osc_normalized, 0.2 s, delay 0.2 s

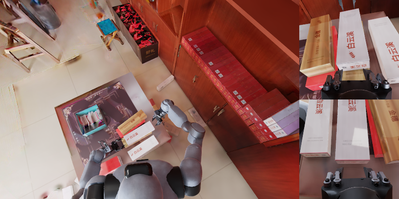R 474 -107 91, -18 38 -90, 90 43 0, 53. L 333 190 88, 40 -59 -70, -90 -41 -17, 53. Camera 45 -45 1581, 41 -3 -91, -11 -99 -2

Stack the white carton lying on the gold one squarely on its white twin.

[-0.035, 0.076, -0.015, 0.000, 0.000, 0.000, -0.17, 0.034, -0.075, -0.011, 0.000, 0.000, 0.000, -0.16]
